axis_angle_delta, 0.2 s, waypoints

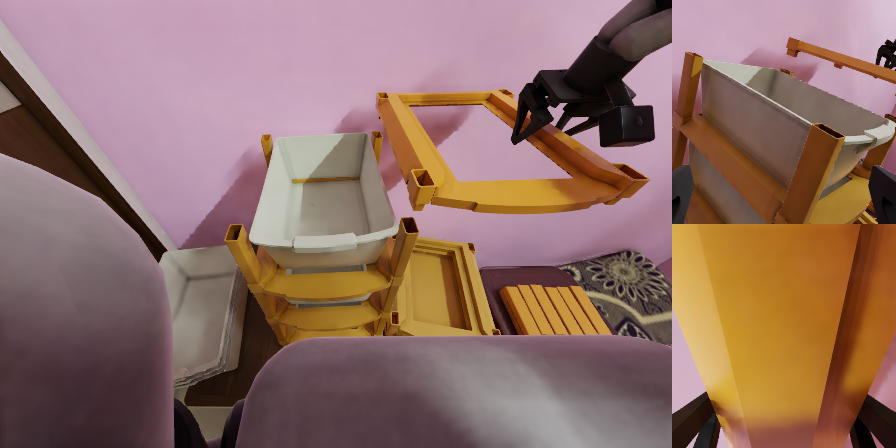R 445 -278 531, 27 0 -96, -3 100 -1, 63. L 239 333 475, 73 -67 14, -67 -68 29, 89. Base. Camera 64 59 721, 69 1 -72, 0 -100 -1

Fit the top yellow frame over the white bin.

right position: -0.1 3.1 0.2; rotation: 0.16 -0.82 0.54 0.3; gripper: 5.2
left position: 0.0 0.0 0.0; gripper: 9.0
